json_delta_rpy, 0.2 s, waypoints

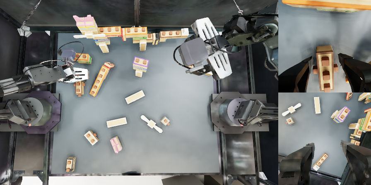R 145 -150 373, -7 39 -92, 92 39 9, 48. L 163 284 29, 17 1 -99, 5 -100 0, 48. Camera 0 0 850, 11 -2 -99, 0 -100 2

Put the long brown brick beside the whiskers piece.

{"right": {"rotation": {"roll": 0.0, "pitch": 0.0, "yaw": 0.1}, "grip": 0.91}, "left": {"position": {"x": 1.9, "y": 0.3, "z": -7.6}, "rotation": {"roll": -0.1, "pitch": -0.2, "yaw": 0.5}, "grip": 0.92}}
